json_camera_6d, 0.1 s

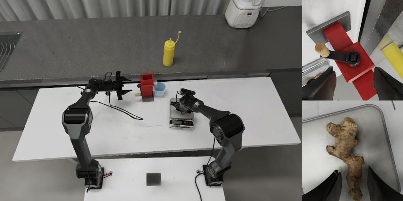R 194 54 1056, 10 26 96, 96 24 -16, 32. L -126 -88 1041, 73 -6 68, -7 -100 -1, 47. Camera 983, -1 -53 -85
{"right": {"position": [0.194, 0.054, 1.056], "rotation": [0.270, -0.937, 0.221, 0.958, 0.238, -0.163], "gripper": 0.032}, "left": {"position": [-0.126, -0.088, 1.041], "rotation": [-0.684, 0.039, 0.728, -0.072, -0.997, -0.015], "gripper": 0.047}}

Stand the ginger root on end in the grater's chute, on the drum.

{"right": {"position": [0.194, 0.054, 1.056], "rotation": [0.271, -0.937, 0.221, 0.957, 0.238, -0.164], "gripper": 0.000}, "left": {"position": [-0.126, -0.088, 1.041], "rotation": [-0.684, 0.041, 0.728, -0.074, -0.997, -0.014], "gripper": 0.048}}
